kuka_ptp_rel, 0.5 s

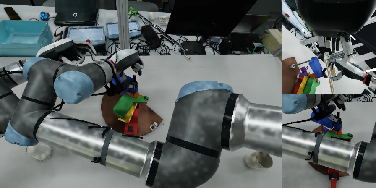R joints 30 8 31 -275 -49 -82, 598 -47 285, -6 -16 -98, 95 -30 -1, 74, tips -28 94 198, -27 181 198, -52 159 185, -19 106 114, -62 116 85. L joints -53 -117 -101 5 95 29, 631 133 366, -32 -87 37, -93 37 7, 59, tips -66 -93 182, -64 -171 185, -84 -159 173, -37 -102 119, -79 -117 77. Camera 186 -29 844, 50 -7 -86, -6 -100 5

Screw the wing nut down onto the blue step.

R: PTP_REL {A1 0.94, A2 -14.57, A3 30.51, A4 -0.33, A5 -2.38, A6 6.22}
R: GRIP(82.8)
R: SET_index({index_x 0.2, index_y 0.9, index_z 0.1})
L: GRIP(60.4)
